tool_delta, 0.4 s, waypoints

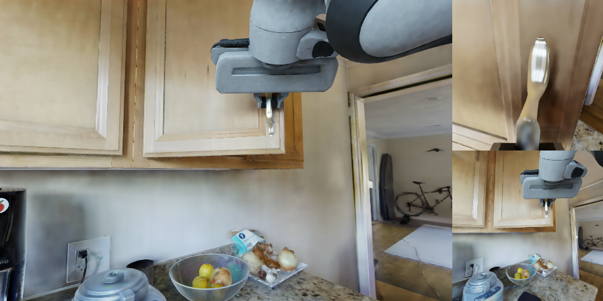R 85 -135 426, 4 50 87, 100 0 -5, 13. Camera 463, 0 -9 100, 100 0 0

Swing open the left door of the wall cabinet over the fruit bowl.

R485481469491500504487
